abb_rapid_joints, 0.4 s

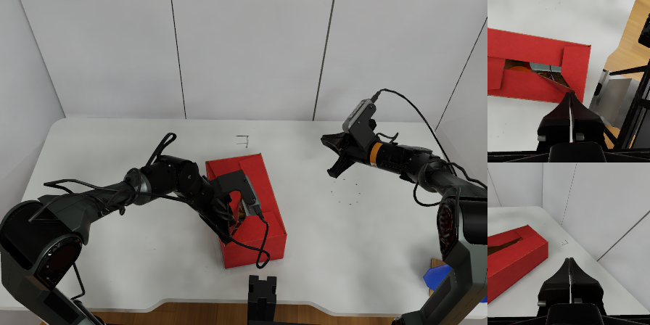R joints -3 95 -54 -87 -41 47, 426 -173 223, 63 65 -43, 77 -61 21, 0. L joints -37 91 -58 -19 44 41, 240 49 165, 11 -39 -91, -93 -37 5, 0. Camera -235 9 980, 62 1 -79, 2 -100 0
T_ROB_R: MoveAbsJ [-2.6,95.3,-54.0,-87.0,-41.5,46.7], vmax, fine, tool0;
T_ROB_R: g_MoveTo 0.0;
T_ROB_L: MoveAbsJ [-36.5,91.0,-57.7,-19.5,44.0,40.9], vmax, fine, tool0;
T_ROB_L: g_MoveTo 0.0;

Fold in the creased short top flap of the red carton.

T_ROB_L: MoveAbsJ [-40.3,94.7,-58.1,-18.6,40.3,37.1], vmax, fine, tool0;
